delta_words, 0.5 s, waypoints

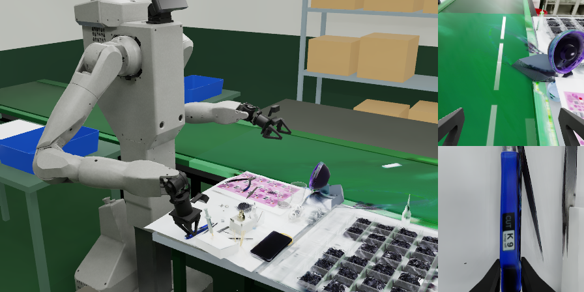R -95 866 1492, 24 96 13, 73 -9 -67, 19. L 296 707 2084, 77 35 -53, -57 2 -82, 89. Camera 880, 0 34 94, 100 0 0

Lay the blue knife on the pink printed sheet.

R right 10 up 40 away 5 tipaway 0 close 19 L away 1 tipaway 0
